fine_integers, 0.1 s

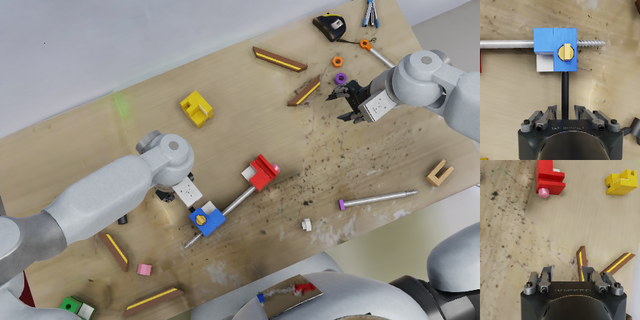R 391 -317 138, 27 28 -92, 92 20 33, 49. L 373 106 42, -5 6 -100, -27 96 7, 30. Camera 145 41 1239, 20 -9 -98, -42 -91 0
39054,-31726,13845,18574,23974,6088,4864,37340,10565,4245,4321,-30683,-953,2985

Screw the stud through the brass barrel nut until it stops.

39034,-31722,13842,18571,23993,6090,5000,37648,10379,4097,4273,-30264,-3328,3042
